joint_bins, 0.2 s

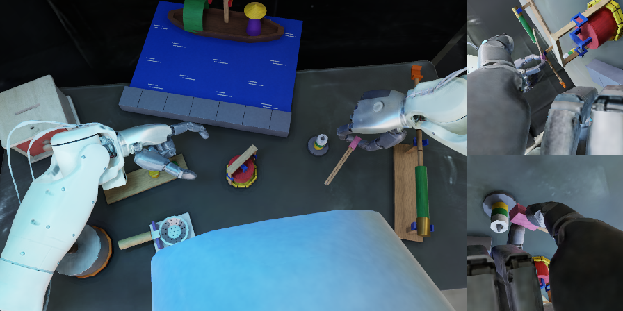R joints 105 -61 -35 89 -119 -3 30, 438 -264 107, -3 -3 -100, -70 -71 4, 10, tips -37 -87 193, -36 -103 193, -20 -77 98, -1 -80 91, 17 -86 81. L joints 37 -43 54 85 -96 43 14, 426 103 134, -42 -72 -56, 91 -29 -30, 93, tips -63 48 198, -64 156 196, -20 75 101, 1 78 94, 18 84 83. Camera 173 44 791, 36 -4 -93, -11 -99 0

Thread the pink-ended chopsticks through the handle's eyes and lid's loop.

93 167 169 86 129 143 124 0 128 128 128 128 128 128 128 128 128 128 128 128 128 128 128 128 128 128 128 128 128 128 254 128 128 128 128 128 128 128 128 128 128 128 128 128 128 128
